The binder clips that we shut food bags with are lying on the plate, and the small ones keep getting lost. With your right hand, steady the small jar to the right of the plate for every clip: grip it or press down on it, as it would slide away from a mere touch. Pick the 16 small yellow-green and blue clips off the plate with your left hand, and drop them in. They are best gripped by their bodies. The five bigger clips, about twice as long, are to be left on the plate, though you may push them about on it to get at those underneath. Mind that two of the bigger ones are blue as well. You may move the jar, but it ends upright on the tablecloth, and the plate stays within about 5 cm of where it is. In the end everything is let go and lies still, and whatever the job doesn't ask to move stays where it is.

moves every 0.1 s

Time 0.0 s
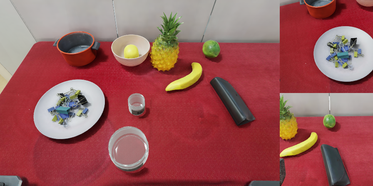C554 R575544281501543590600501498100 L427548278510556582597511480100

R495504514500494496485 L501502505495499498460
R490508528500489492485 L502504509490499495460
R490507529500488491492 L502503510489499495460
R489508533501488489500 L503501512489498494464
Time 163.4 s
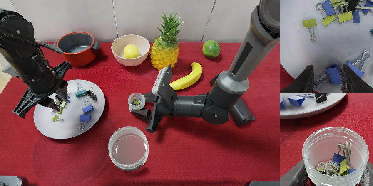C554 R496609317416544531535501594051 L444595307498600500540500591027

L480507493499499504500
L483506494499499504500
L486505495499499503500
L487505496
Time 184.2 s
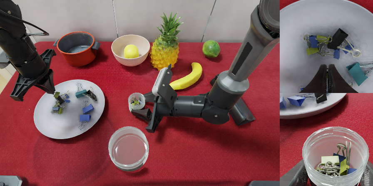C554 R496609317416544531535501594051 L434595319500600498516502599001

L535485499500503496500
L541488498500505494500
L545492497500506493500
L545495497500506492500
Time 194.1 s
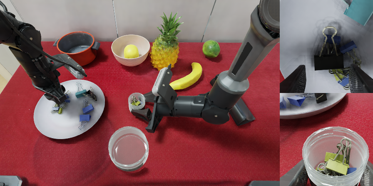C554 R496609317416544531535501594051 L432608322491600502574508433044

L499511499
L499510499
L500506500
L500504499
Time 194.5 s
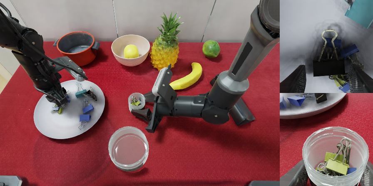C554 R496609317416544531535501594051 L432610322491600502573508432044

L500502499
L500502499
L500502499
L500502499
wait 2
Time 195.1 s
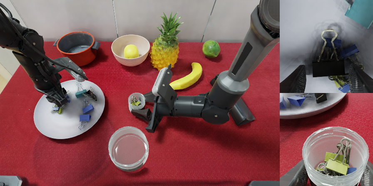C554 R496609317416544531535501594051 L432610322491600501573508433044

hold
hold
L500500500500500500495
L500500500500500500495
L500500500500500500490
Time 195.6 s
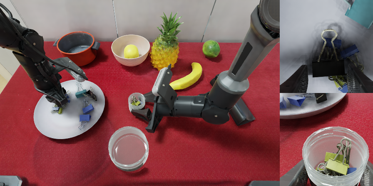C554 R496609317416544531535501594051 L432611322491600501574508433040

L500500500500500500490
L500500500500500500490
L500500500500500500490
L500500500500500500495
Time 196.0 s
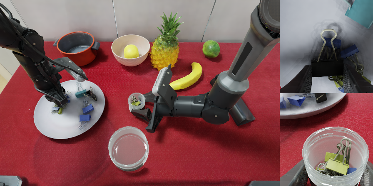C554 R496609317416544531535501594051 L432611322491600501574508433032

L500500500500500500495
L505493496500498500495
L510487492500496500505
L516488486500493500500
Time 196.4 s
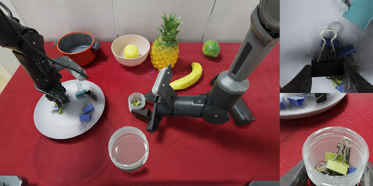C554 R496609317416544531535501594051 L432610322491600502575508434032

L521491481500491500500
L516495484499493500500
L514496485499492500500
L514497486499493500500
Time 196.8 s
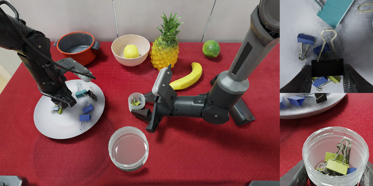C554 R496609317416544531535501594051 L438608318491600501580508441032

L514497486500493500500
L511497489500494500500
L508499491500495500500
L507500493500497500500
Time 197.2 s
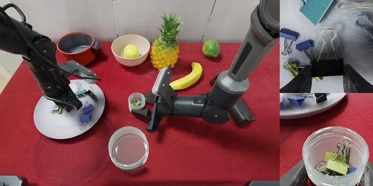C554 R496609317416544531535501594051 L442608314490600500584508447032

L507502493500497500500
L507503494
L507503494500498500500
L507504495500498500500
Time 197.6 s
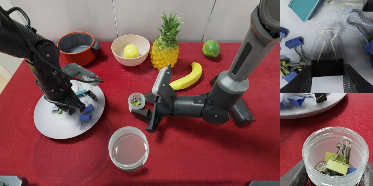C554 R496609317416544531535501594051 L444609312490599500586508450032

L504503496
L502502498
hold
hold
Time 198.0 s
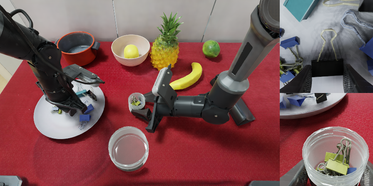C554 R496609317416544531535501594051 L444610311490599500587509451032

hold
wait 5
L500500500500500500514
L500500500500500500513
L500500500500500500507
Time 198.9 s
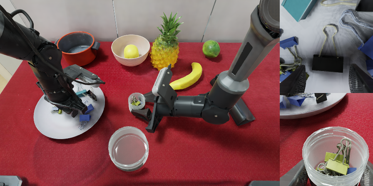C554 R496609317416544531535501594051 L444610311490599500586509450044

hold
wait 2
L501483501500499500500
L502467501500497500500
L500464507501491499500
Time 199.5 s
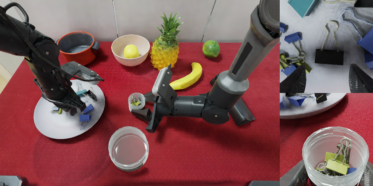C554 R496609317416544531535501594051 L444605311489599500587509451044

L497469512501486499500
L494480516501483498500
L492487517501483498500
L493491516502485498500
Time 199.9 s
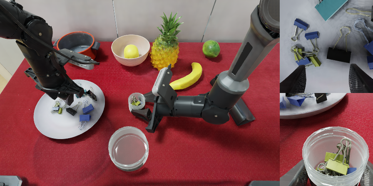C554 R496609317416544531535501594051 L443600316490600500593509465044

L496494511501490498500
L496496509500492499500
L496497508500492499500
L496497509500491499500
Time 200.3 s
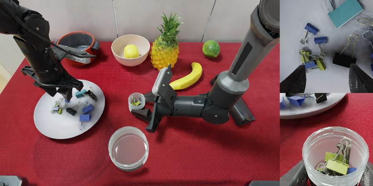C554 R496609317416544531535501594051 L441599318491600500596509472044

L496497510500491499500
L496497510500491499500
L496497509500492499500
L498497506500495499500
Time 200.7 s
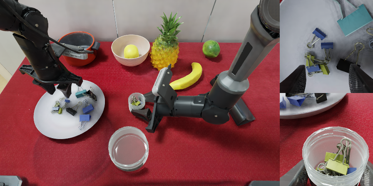C554 R496609317416544531535501594051 L440599321491600500598509480044

L499497504500497499500
L500497502
L500497502
L501497502
L500497502
L500497502
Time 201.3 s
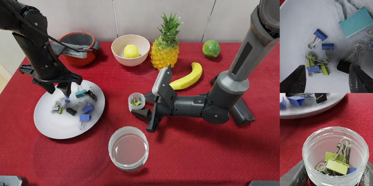C554 R496609317416544531535501594051 L439599321491600500598508482044

L500498502
hold
hold
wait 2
L500506499500500500495
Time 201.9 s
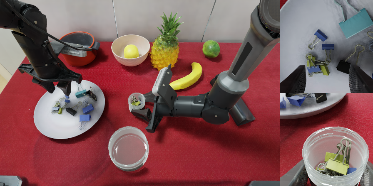C554 R496609317416544531535501594051 L440599321492600500598508482044

L501513498501499501495
L500519498501499501490
L499523498501499501490
L499517499501500501493
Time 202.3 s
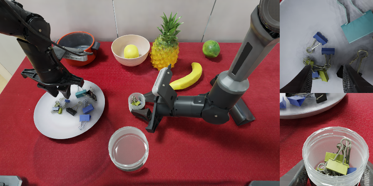C554 R496609317416544531535501594051 L439603321491600499599508485030

L499516499
L499515499
L499516498
L499512498
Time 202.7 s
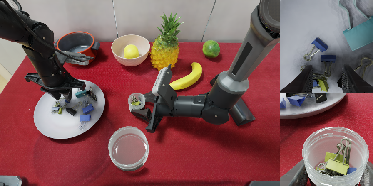C554 R496609317416544531535501594051 L439607321491600500599509486029

L499510498
L499510498
L498511497
L498512497
